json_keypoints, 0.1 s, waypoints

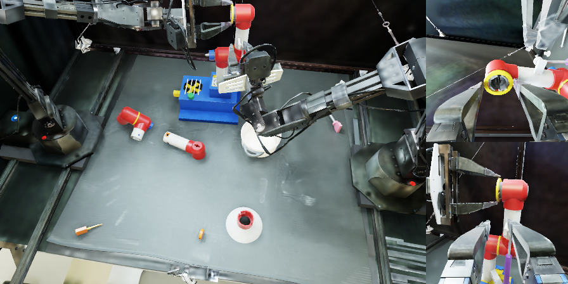R 160 -24 292, 90 37 24, 37 -93 3, 25. L 222 12 335, 18 -98 -2, -18 -2 -98, 44. Camera -426 -59 777, 53 9 -84, 15 -99 -2
{"right": {"points": [52.3, -68.7, 262.7, 151.7, -3.5, 290.7, 168.5, -45.4, 292.3]}, "left": {"points": [200.8, 130.2, 337.1, 216.6, 11.6, 303.9, 228.0, 12.7, 366.7]}}

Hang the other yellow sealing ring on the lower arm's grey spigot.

{"right": {"points": [51.7, -68.3, 264.2, 151.1, -2.4, 291.2, 168.3, -45.4, 293.0]}, "left": {"points": [201.3, 128.4, 336.3, 223.6, 11.0, 304.5, 222.6, 9.9, 364.3]}}
